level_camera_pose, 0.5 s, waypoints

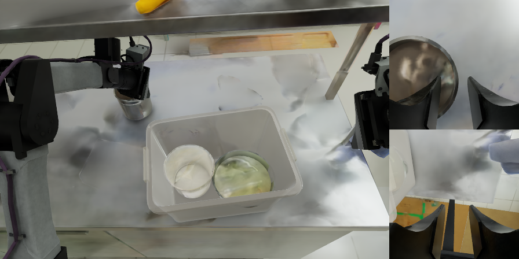R 303 433 260, -4 87 49, 100 0 9, 33. L -220 586 574, 31 72 63, 89 1 -45, 37. Camera 700, -6 82 57, 100 8 0
R576608315496587549600500509033 L445646394531572563589501455037

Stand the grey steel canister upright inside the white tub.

R576608315496587549600500509034 L445648394530572562589501455026
